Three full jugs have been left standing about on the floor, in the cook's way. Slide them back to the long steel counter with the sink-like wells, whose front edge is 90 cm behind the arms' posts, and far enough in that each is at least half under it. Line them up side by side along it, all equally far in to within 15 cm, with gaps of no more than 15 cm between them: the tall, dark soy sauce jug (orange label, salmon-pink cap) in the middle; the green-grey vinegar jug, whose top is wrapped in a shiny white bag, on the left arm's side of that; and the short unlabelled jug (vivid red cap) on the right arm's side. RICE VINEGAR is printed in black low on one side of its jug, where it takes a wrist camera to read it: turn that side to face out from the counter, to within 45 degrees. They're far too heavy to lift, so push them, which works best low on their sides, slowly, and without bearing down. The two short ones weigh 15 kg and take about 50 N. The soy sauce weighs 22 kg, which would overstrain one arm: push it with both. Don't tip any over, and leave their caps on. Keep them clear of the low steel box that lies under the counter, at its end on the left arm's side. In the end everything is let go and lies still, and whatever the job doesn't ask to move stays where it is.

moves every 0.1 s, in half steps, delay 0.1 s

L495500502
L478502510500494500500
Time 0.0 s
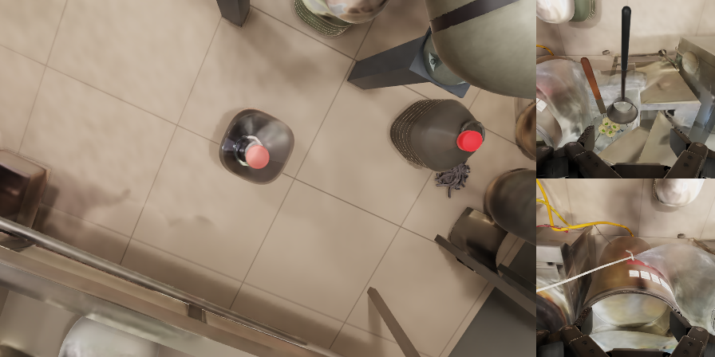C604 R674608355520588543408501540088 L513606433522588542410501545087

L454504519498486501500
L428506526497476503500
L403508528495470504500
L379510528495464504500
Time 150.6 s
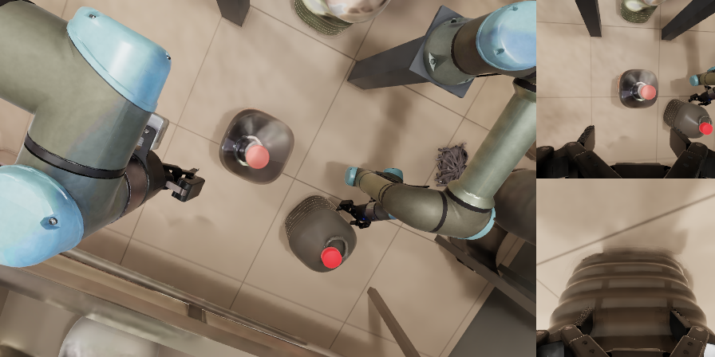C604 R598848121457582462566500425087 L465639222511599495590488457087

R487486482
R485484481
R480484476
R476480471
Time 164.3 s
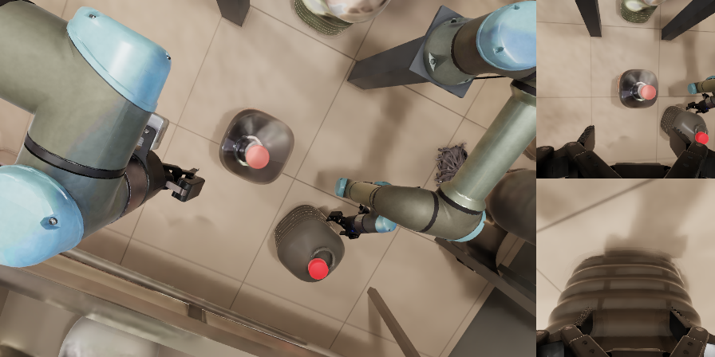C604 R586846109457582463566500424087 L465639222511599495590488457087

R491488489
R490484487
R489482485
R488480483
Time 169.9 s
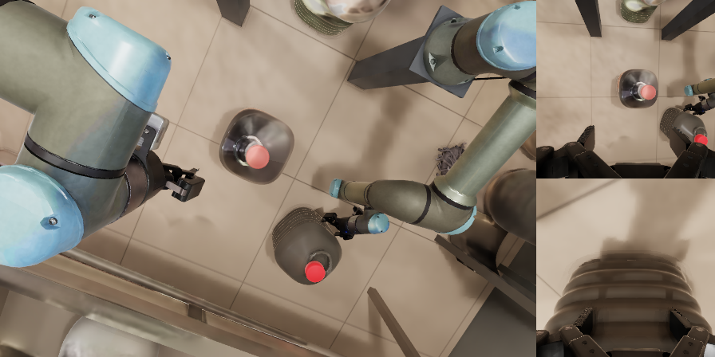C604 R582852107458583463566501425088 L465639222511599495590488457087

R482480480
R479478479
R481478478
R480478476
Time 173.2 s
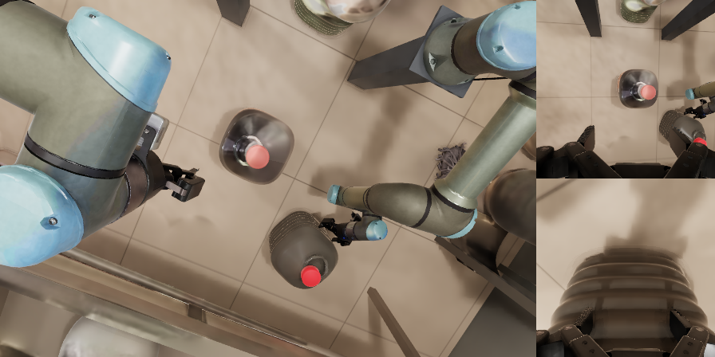C604 R578848102457583464565500424087 L465639222511599495590488457087

R470476472
R471480474
R474478477
R470478472
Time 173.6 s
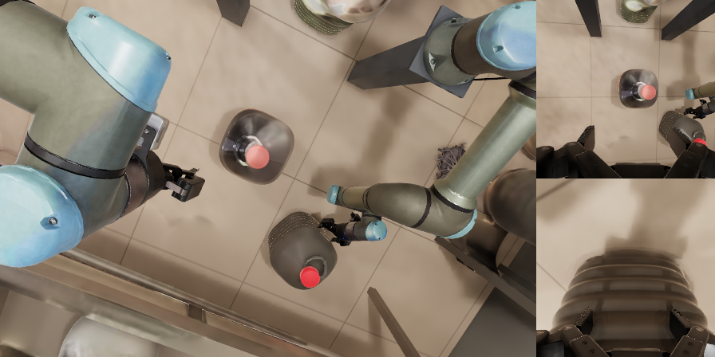C604 R578848102457583464565500424087 L465639222511599495590488457087

R500500500500500500500
R500500500
R506500504
hold
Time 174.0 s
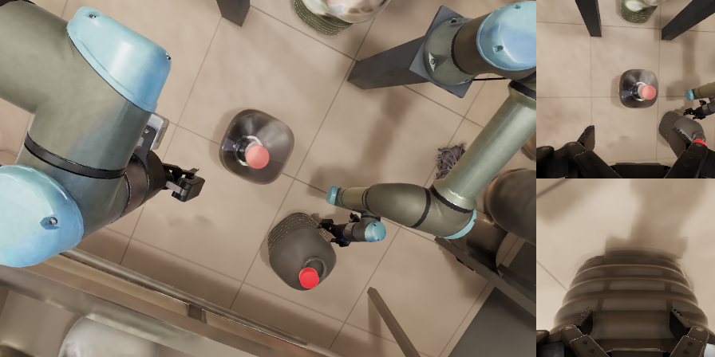C604 R577847101457583464565501424087 L465639222511599495590488457087

hold
R493488490496504502500
R489480481495506502500
R488478479496504502500
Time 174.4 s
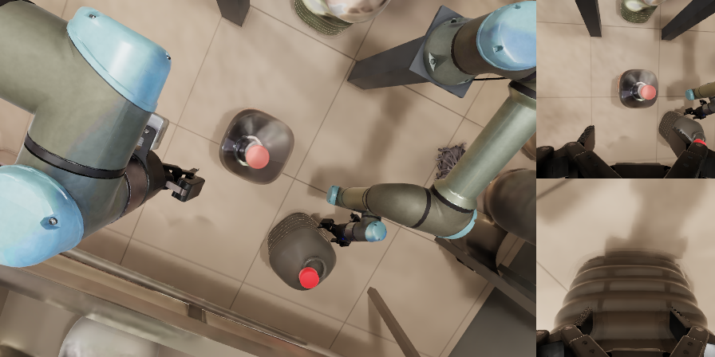C604 R577846100456582464563500423087 L465639222511599495590488457087

R493484484
R491484484
R490482483
R487480482
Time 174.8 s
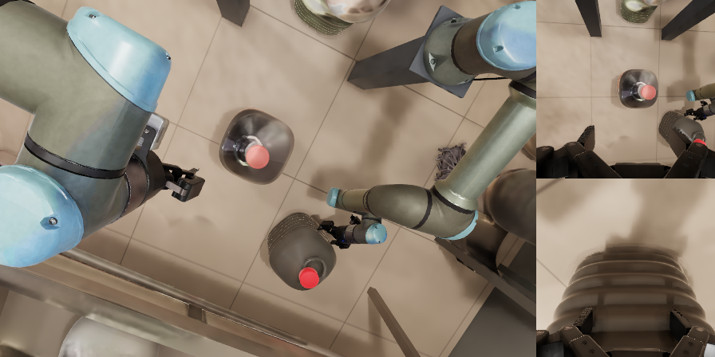C604 R577846100456582464563500423088 L465639222511599495590488457087

R487478482
R485478481
R480474476
R479478477
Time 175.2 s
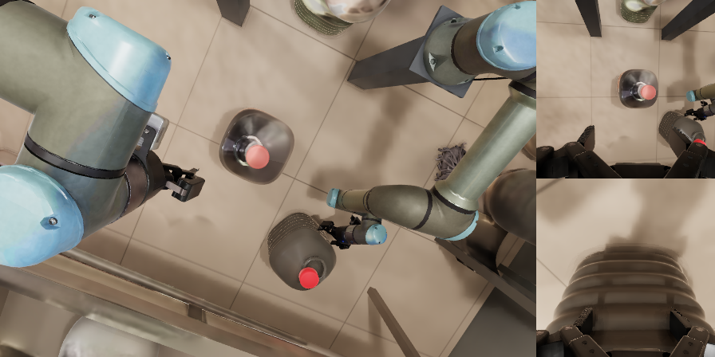C604 R577846100456583465564501423088 L465639222511599495590488457087

R473472468495502502500
R474476472
R472474471495502502500
R472478471
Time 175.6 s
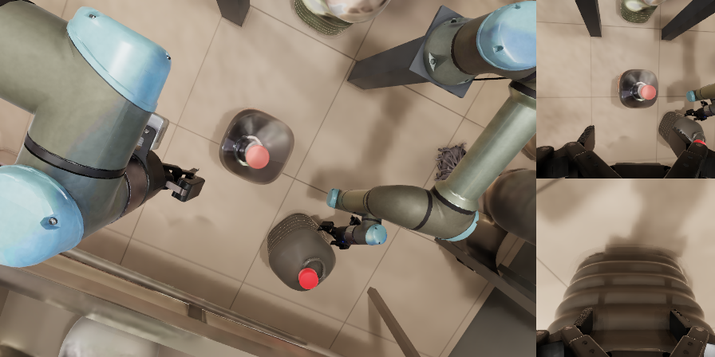C604 R576845099456583465564501423087 L465639222511599495590488457087

R500500500500500500500
R500500500
R509502509
R507502506
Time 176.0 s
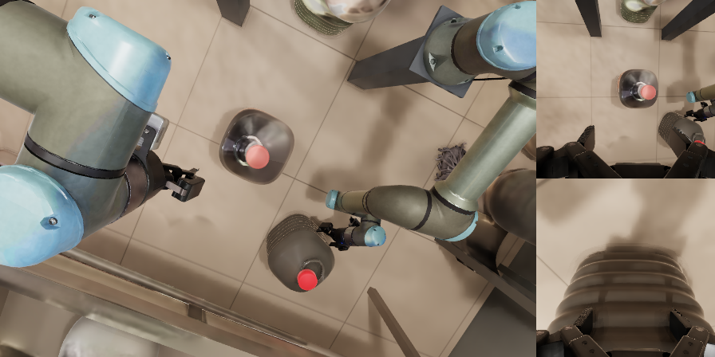C604 R576845098456583465564501423087 L465639222511599495590488457087

hold
R495486489496504502500
R490476478495506502500
R489474476495506502500
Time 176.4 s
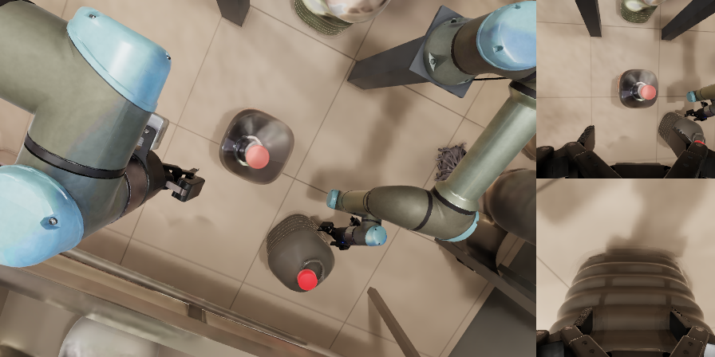C604 R576843098455582465562500422087 L465639222511599495590488457087

R493482484
R491484484
R488482483
R487480482
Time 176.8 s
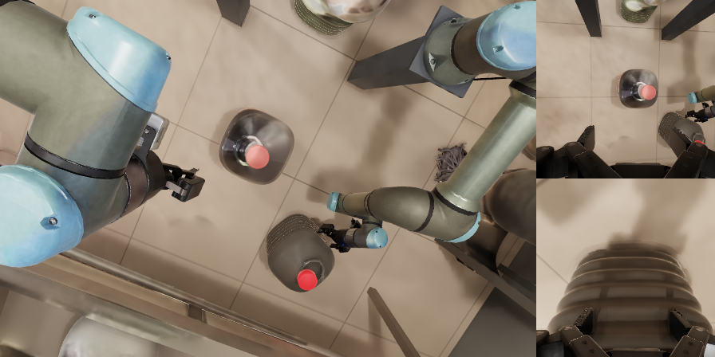C604 R576843097455582465562500421088 L465639222511599495590488457087

R485480481
R481480478
R478478475
R479482477
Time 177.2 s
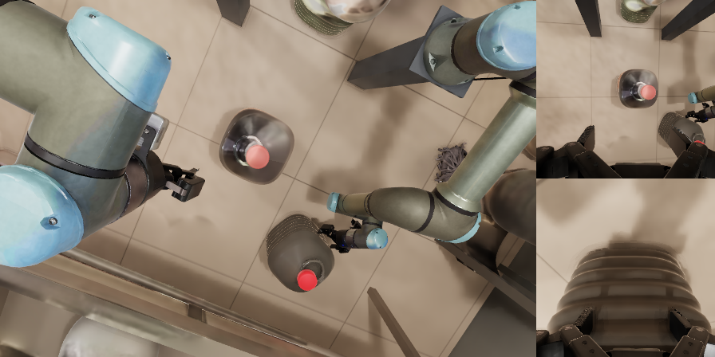C604 R576843097455582465562501421087 L465639222511599495590488457087

R500500500500500500500
R500500500
R508506507
R506504504
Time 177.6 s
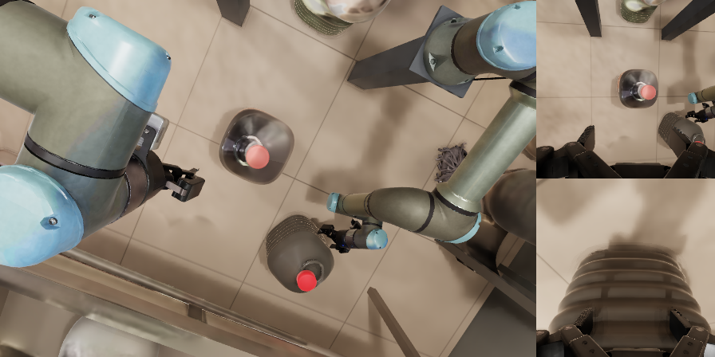C604 R576842097455582465562501422087 L465639222511599495590488457087

R503504503
R504514505498502501500
R510526507498504501500
R514534507498506501500
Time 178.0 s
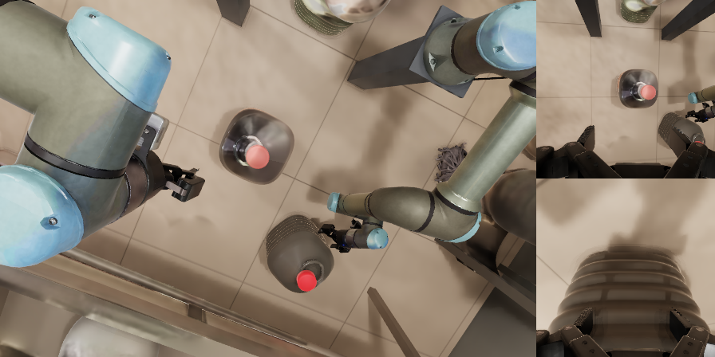C604 R577844097454582465561500421087 L465639222511599495590488457087

R514534507
R507526506
R504528505
R503532503
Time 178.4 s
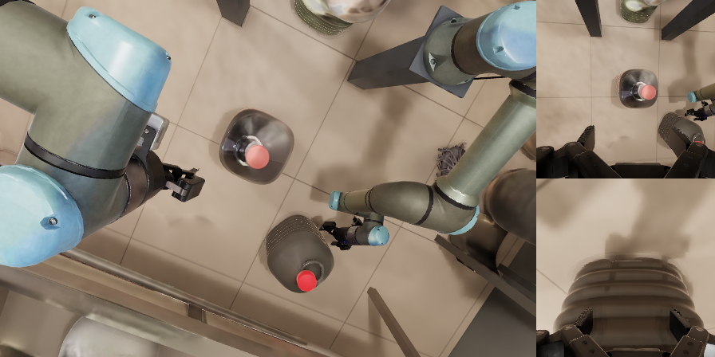C604 R578848098454582466560500420087 L465639222511599495590488457087

R503538503
R505534502
R494522496
R485510491
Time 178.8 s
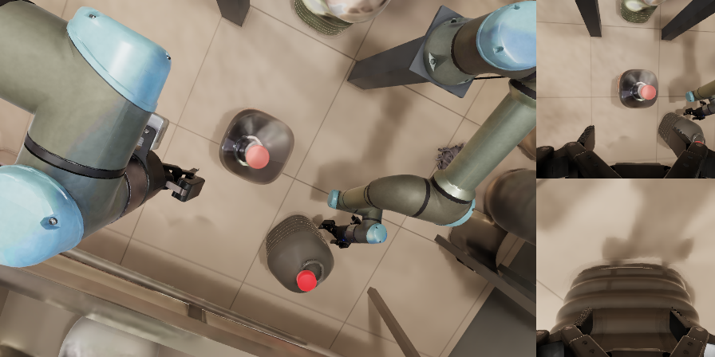C604 R579854097454582466560500420087 L465639222511599495590488457087

R480496485
R482488484
R487486486
R489484485
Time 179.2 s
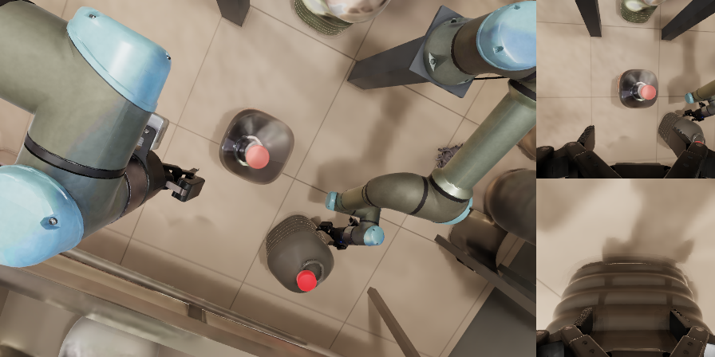C604 R576854095454582466560500420087 L465639222511599495590488457087

R493488490
R492484486
R489482485
R486482484
